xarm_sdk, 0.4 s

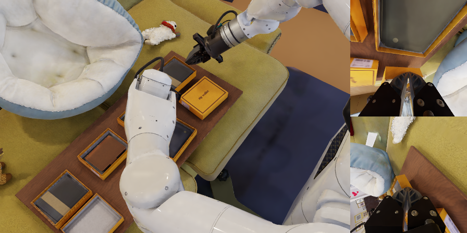R 556 -322 82, 59 51 -63, -52 -37 -77, 0. L 571 -181 83, 39 -54 -75, 91 35 23, 0. Camera 114 362 974, 32 -45 -83, -81 -59 0
right.set_servo_cartesian([555.6, -321.6, 81.6, -129.3, 2.6, -51.4])
right.set_gripper_position(0)
left.set_servo_cartesian([571.2, -180.6, 82.7, 163.2, 38.9, 100.4])
left.set_gripper_position(0)

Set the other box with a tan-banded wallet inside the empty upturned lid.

right.set_servo_cartesian([546.5, -263.7, 115.2, -128.4, 1.8, -50.3])
left.set_servo_cartesian([558.0, -132.4, 114.1, 162.1, 41.0, 99.1])
